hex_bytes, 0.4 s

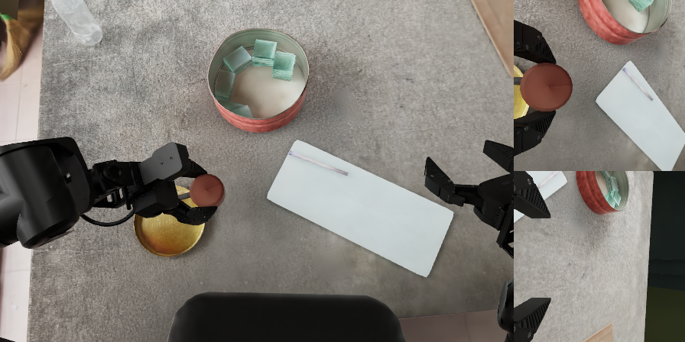R 338 697 227, -23 60 77, 96 1 28, 108. L -125 768 165, 48 86 16, 30 1 -95, 70. Camera 854, -3 96 26, 100 3 0

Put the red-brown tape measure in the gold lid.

8008008008008008000004B675E71E7FE7FA7FC81B
